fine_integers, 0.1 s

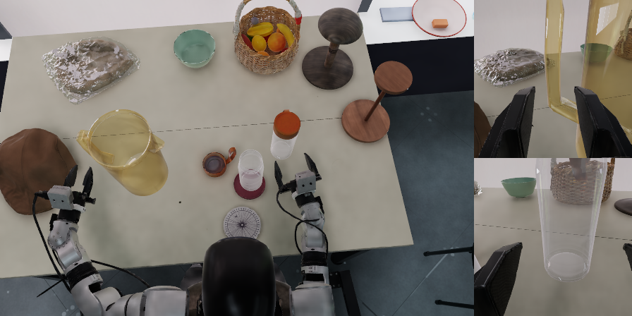R 376 -150 76, 97 25 -1, 25 -97 -1, 82. L 327 390 164, 99 -13 -1, -13 -99 1, 32. Camera -3 -5 1077, 36 1 -93, -2 -100 -1
37588,-14960,7648,-20944,-2572,-20746,8210,32714,39030,16355,21635,-1391,21335,3214

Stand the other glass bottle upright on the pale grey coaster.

37666,-15082,7741,-20965,-2546,-20791,8250,32707,39019,16346,21637,-1396,21332,3334
